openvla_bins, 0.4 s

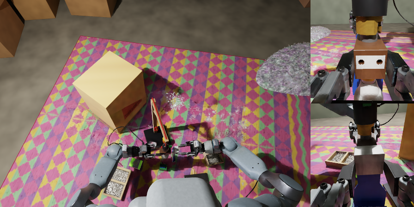R 132 279 1200, -97 14 20, -2 -87 49, 38. L 51 285 1206, 100 -3 -1, 2 88 -48, 34. Camera 1476, -2 -48 -88

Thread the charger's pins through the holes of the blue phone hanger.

123 128 128 128 128 128 0 128 128 128 128 128 128 1
